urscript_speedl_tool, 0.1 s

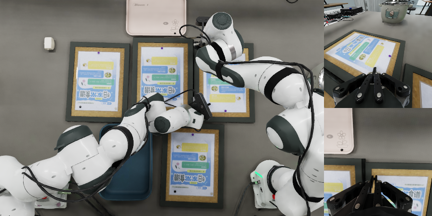R 209 1212 398, -2 100 3, 100 2 1, 9. L 229 1240 129, 65 70 30, 42 0 -91, 0. Camera 1267, 0 100 9, 100 0 0

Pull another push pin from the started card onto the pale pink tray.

speedl(in_tool([0.088, -0.091, -0.001, 0.11, 0.19, -0.02]), a=5) # right
rq_move(255) # right
speedl(in_tool([0.000, 0.000, 0.000, 0.00, 0.00, 0.00]), a=5) # left
rq_move(254) # left
